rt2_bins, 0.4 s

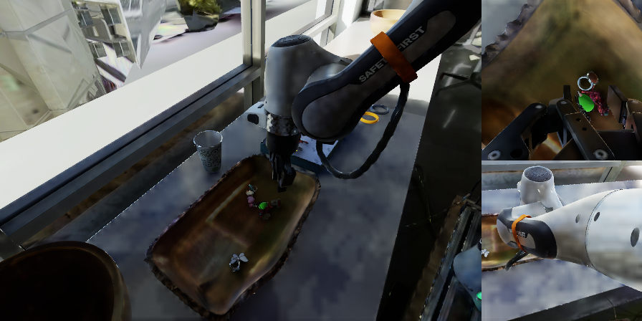R 469 175 89, -1 2 -100, -81 59 3, 42. Camera 203 568 574, 54 -53 -66, -72 -69 -4

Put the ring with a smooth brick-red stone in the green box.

0 125 136 124 129 127 122 133
